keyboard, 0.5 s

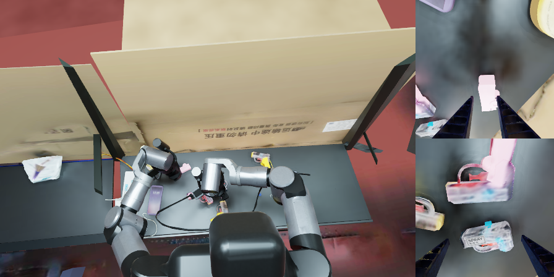R 32 1317 293, 3 100 3, -53 -1 85, 102. L -140 1326 369, 19 98 8, -39 0 92, 35. Camera 1367, 0 93 37, 100 0 0

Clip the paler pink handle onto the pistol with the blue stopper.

R> d10 f7 w7 i1 q5 l2
